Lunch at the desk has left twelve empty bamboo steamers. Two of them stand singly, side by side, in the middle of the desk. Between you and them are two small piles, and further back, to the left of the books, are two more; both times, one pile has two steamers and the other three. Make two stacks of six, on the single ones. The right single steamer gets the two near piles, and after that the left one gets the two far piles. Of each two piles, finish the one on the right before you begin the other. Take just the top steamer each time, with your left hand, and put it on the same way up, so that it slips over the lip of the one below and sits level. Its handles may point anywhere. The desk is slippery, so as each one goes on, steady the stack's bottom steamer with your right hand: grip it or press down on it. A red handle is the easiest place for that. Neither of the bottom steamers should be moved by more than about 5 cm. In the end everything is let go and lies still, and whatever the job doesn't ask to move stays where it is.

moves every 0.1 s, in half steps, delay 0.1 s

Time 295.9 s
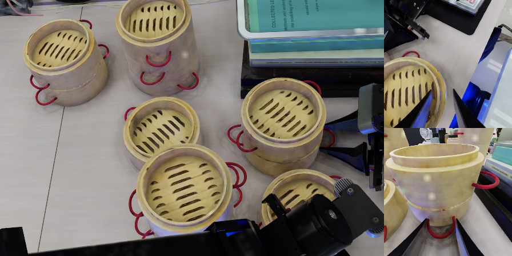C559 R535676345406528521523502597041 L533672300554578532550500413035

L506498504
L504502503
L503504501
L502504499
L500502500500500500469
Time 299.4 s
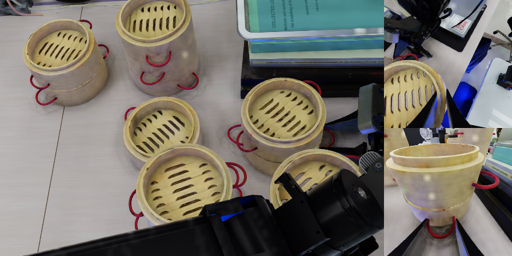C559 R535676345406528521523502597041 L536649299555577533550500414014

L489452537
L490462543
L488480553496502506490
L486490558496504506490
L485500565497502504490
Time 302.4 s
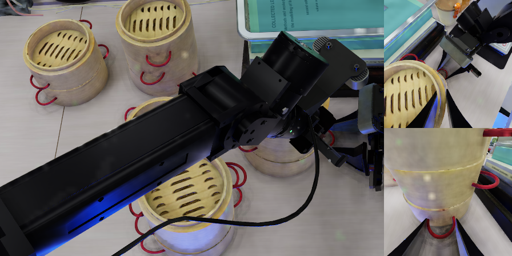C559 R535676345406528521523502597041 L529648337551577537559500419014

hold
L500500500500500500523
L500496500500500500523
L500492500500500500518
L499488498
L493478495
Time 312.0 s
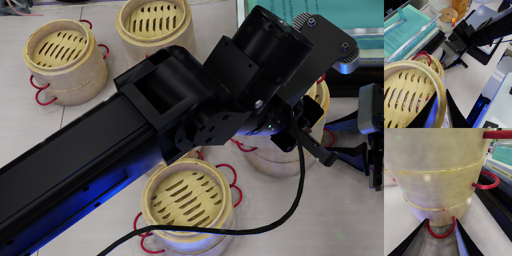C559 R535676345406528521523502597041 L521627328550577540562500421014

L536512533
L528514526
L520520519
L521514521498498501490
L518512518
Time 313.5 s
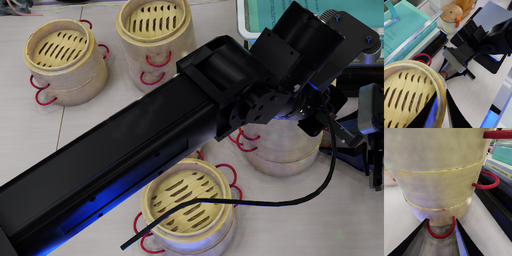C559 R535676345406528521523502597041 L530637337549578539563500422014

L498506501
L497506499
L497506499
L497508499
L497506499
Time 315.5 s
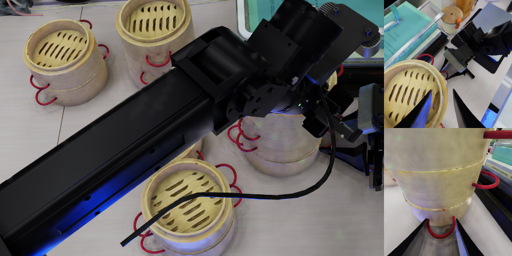C559 R535676345406528521523502597041 L529634337549578539563500422036

L470448470
L462456463
L453478454
L451490450505502496500
L454498451505502493500
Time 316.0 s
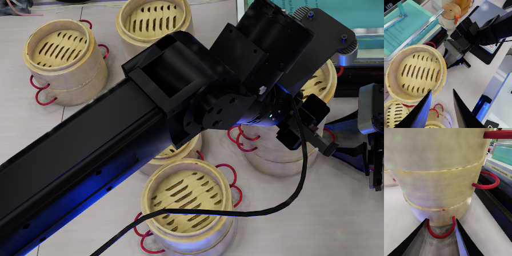C559 R535676345406528521523502597041 L520628330548579538563500422036

L459502453505502493500
L473498467505502493500
L473504467505502493500
L465512461505502493500
L469510464505504493500
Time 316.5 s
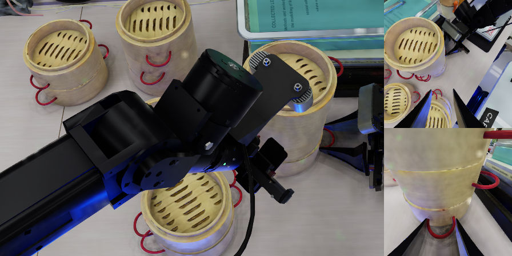C559 R535676345406528521523502597041 L507633319549578538562500422036

L472510465505504493500
L467516460505502493500
L470514466505502496500
L471514468505502493500
L470518466505502493500
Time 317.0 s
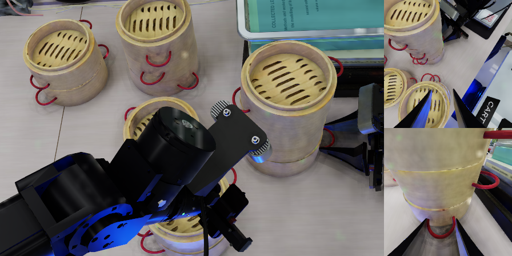C559 R535676345406528521523502597041 L497640309550578539561500421036

L476514469505502496500
L481508476505502496500
L483508479504502494500
L485506483504502494500
L491502487505502496500
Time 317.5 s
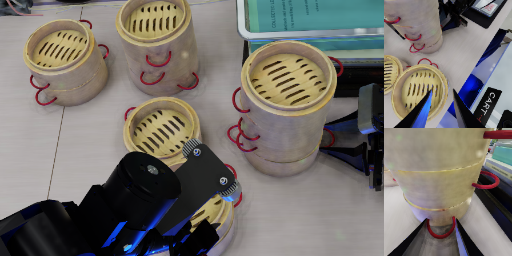C559 R535676345406528521523502597041 L489647302551577539560500420036

L498498492
L499496494
L499496494
L496496493
L496498493
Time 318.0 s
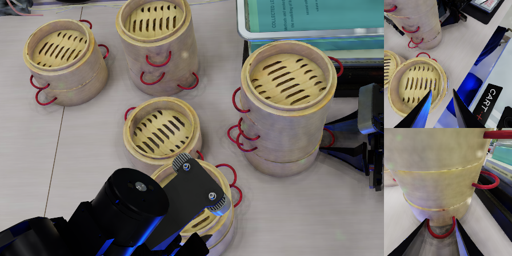C559 R535676345406528521523502597041 L487649300551577539560500420036

L498498492
L500496496
L504490498
L507488501
L507488501
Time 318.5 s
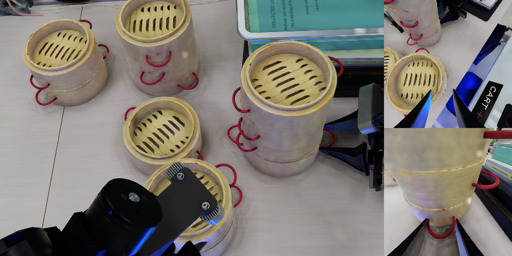C559 R535676345406528521523502597041 L485650298551577539560501420036

L505488502
L505488502
L505490502
L505492502
L503494501
hold
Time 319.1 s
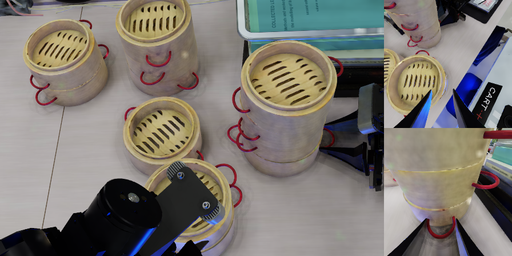C559 R535676345406528521523502597041 L486649298552575540560500420036

hold
hold
L509516509
L517532516
L523548520
L523548520
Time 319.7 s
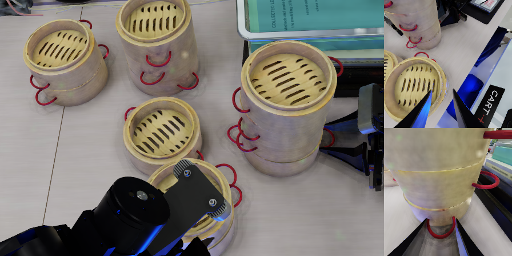C559 R535676345406528521523502597041 L487651300553575540560500420036

L519534515
L514524511
L512520507
L506516504499502498493
L502508499499502498493
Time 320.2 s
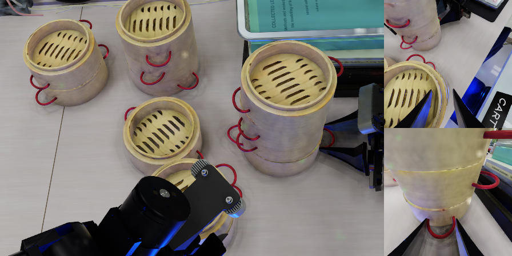C559 R535676345406528521523502597041 L492659303553575540560500420036

L499506498
L498506496
L498506496
L498506496
L499504498498502501470
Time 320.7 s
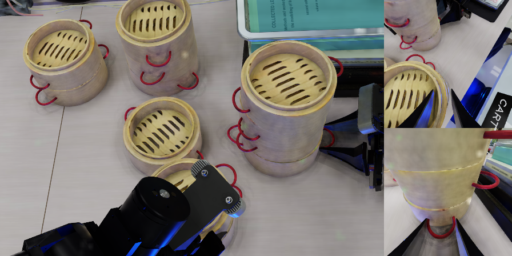C559 R535676345406528521523502597041 L492660304553574540560500420030

L500502500498500501470
L500502500501500502484
L498502501501500502486
L500502500498500501486
L499502498498500501486
L497488499
L498474501
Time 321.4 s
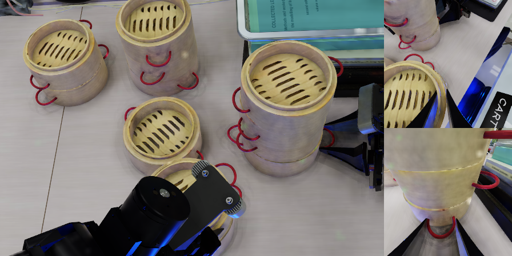C559 R535676345406528521523502597041 L492660303553575539560500420014

L500464500
L501458502
L501472502
L501484502
L502492504
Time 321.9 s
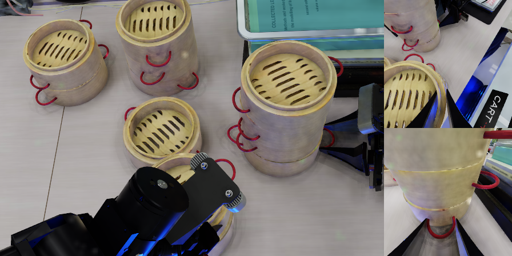C559 R535676345406528521523502597041 L492655303553576538559499420014

L504490503
L504488505
L504490505
L504492503
L501494502
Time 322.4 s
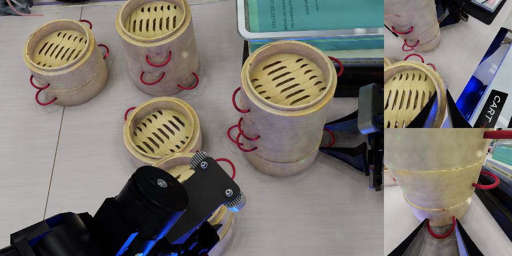C559 R535676345406528521523502597041 L492655303553576538560499420014

L501494502
L501496502
hold
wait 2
L504480503
L506462504502498499490
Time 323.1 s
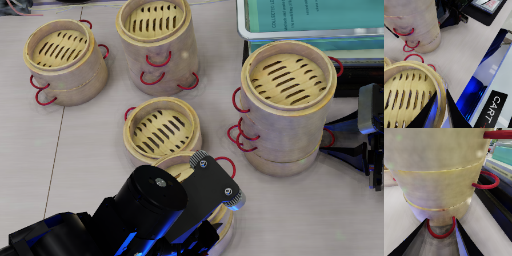C559 R535676345406528521523502597041 L492654303553575539560499420014

L507444505
L505436506497496504490
L510428511497496504490
L511428513496496506490
L517430516496496506490
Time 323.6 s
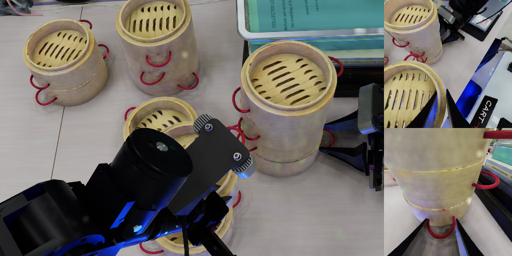C559 R535676345406528521523502597041 L496636306554573541561499421014

L521430521498498505490
L529438528498498505490
L534444533496500506490
L538460537496502506490
L541470538496504506490
